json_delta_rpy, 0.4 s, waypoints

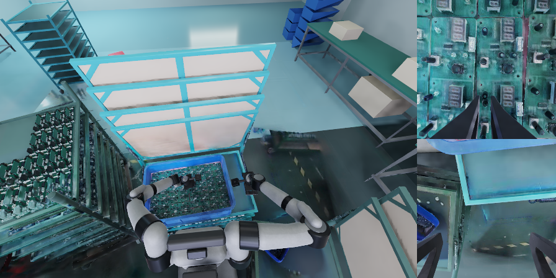R 314 -298 212, 3 -2 -100, 100 0 3, 89. L 432 47 25, 5 -44 -90, -100 -8 -1, 11. Camera -76 -41 1218, 61 -3 -79, -8 -100 -2

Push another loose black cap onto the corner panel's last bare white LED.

{"right": {"position": {"x": -0.7, "y": -0.3, "z": -0.1}, "rotation": {"roll": 0.1, "pitch": -0.1, "yaw": 0.1}}, "left": {"position": {"x": -0.1, "y": -0.1, "z": -5.0}, "rotation": {"roll": -0.1, "pitch": -0.1, "yaw": -0.2}, "grip": 0.12}}
